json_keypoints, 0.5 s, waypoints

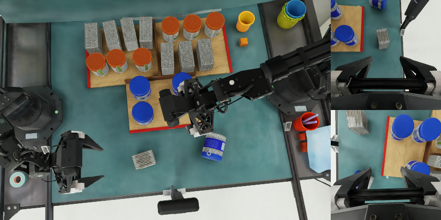R -93 -54 186, -3 33 -94, 99 16 3, 66. L -206 201 213, -9 -65 -75, -99 1 11, 66. Camera -236 12 930, 21 -1 -98, -10 -99 -1
{"right": {"points": [-89.4, -93.5, 299.0, -135.4, -60.5, 184.7, -50.2, -47.1, 186.9]}, "left": {"points": [-195.2, 279.2, 303.0, -248.2, 201.4, 217.1, -163.0, 200.7, 208.0]}}

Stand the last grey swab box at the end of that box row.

{"right": {"points": [-175.9, -33.8, 255.2, -233.1, 12.3, 150.9, -149.5, 35.6, 151.5]}, "left": {"points": [-87.2, 352.7, 385.9, -164.4, 284.7, 310.4, -81.9, 261.3, 297.0]}}
